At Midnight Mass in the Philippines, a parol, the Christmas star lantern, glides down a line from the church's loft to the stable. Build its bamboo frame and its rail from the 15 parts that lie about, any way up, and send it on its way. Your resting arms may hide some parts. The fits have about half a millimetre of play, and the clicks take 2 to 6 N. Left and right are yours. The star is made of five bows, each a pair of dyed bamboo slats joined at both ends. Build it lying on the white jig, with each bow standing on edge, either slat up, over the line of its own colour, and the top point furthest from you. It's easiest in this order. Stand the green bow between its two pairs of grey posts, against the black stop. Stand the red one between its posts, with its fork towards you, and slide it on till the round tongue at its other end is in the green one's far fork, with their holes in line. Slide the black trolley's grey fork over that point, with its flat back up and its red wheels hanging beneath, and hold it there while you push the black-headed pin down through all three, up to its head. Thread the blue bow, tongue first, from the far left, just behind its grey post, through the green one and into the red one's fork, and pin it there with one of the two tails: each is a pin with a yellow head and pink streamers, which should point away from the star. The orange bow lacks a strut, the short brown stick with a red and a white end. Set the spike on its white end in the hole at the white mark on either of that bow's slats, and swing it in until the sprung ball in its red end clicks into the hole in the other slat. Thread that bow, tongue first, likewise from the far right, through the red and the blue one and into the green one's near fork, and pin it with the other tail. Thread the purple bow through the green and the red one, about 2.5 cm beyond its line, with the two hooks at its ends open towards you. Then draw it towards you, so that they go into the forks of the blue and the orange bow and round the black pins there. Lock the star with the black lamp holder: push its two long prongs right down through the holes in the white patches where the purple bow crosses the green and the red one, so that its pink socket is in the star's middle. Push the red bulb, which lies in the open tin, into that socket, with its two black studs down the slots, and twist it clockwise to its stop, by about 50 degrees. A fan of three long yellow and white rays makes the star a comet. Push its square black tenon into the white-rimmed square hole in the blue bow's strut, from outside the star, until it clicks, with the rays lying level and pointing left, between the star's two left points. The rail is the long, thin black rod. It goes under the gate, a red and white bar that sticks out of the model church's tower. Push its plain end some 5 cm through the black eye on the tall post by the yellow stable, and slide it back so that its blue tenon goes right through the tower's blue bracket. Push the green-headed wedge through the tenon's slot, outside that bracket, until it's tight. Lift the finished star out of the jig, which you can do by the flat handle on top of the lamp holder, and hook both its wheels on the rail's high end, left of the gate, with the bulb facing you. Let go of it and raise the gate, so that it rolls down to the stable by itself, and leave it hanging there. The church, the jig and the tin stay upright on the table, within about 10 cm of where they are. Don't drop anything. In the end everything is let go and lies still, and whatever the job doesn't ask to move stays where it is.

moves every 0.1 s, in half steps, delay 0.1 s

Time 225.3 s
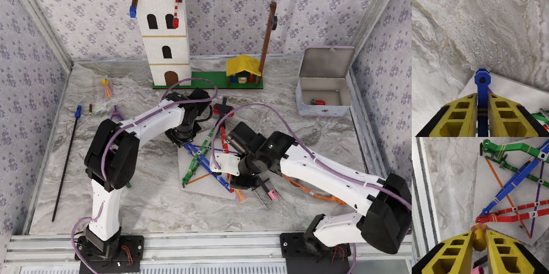C561 R513709328467594504510499599014 L472729371487598514574500567010

hold
L501502499499498501491
L503502497496496501491
L506502495
L507502493
L509502489
L510502488
L510502488496496501491
L512504484494494500491
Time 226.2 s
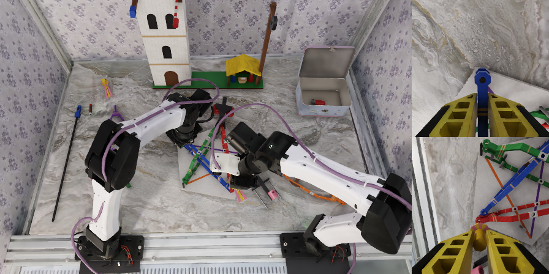C561 R513709328467594504510499599014 L473728371487598515575500566010

L515504481494494500491
L515504481494494500491
L512504481494492500491
L506504483494492500491
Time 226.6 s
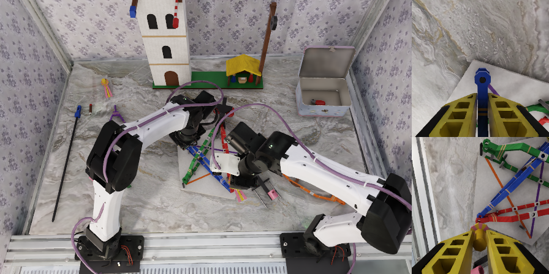C561 R513709328467594504510499599014 L477729368487598516577500564010

L498502491494490500491
L493502495494490500491
L492502497494490500491
L492502497494490500491
L492502497494490500491
L492502497494490500491
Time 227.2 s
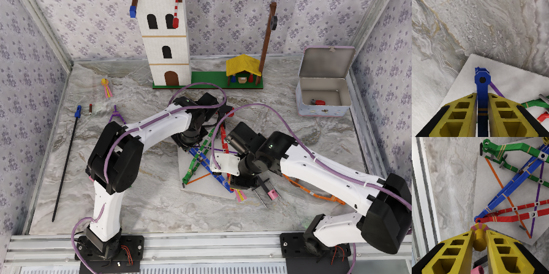C561 R513709328467594504510499599014 L478729368487598515576500565010

L492502497494492500491
L493502495494494500491
L494502497494496500491
L497502497
